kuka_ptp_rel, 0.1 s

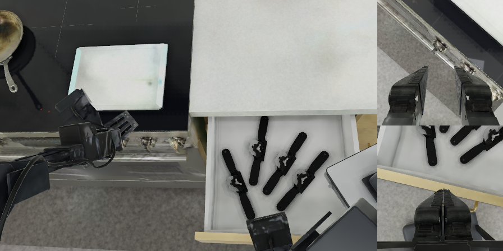R joints 106 35 44 134 -39 -18, 20 -56 37, 49 -16 -86, -24 -97 5, 0. L joints -29 26 37 85 20 -121, 383 167 84, 48 11 -87, 24 -97 2, 34. Camera 2 3 850, 39 -2 -92, -42 -90 -16

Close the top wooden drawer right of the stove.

R: PTP_REL {A1 1.96, A2 0.87, A3 -2.04, A4 3.84, A5 -0.95, A6 0.83}
L: GRIP(34.0)
